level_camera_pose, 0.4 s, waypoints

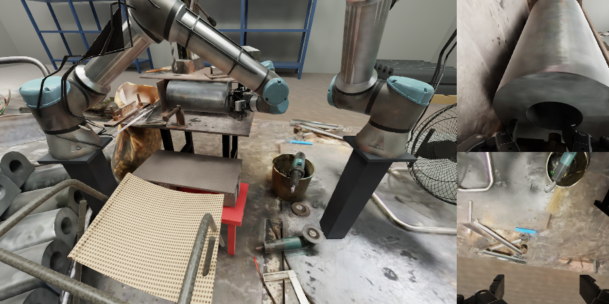R 600 -67 934, 0 87 50, -100 0 1, 88. L 19 306 908, -57 22 79, -8 -97 22, 57. Camera 368, 0 56 83, 100 0 0
R650483483500587550400500501088 L505576477443522579492403522057

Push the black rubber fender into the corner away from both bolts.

L502576478445528579485404523058
